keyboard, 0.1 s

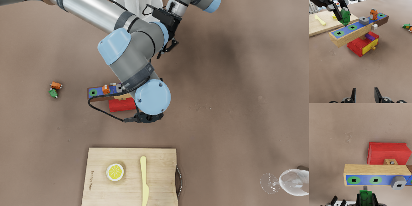R -26 646 357, -13 81 57, -98 -2 -19, 24. L 29 715 533, -39 73 -56, -82 0 57, 38. Camera 803, 4 92 39, 100 -4 0

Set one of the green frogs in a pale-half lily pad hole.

R> d1 x24 L> x1
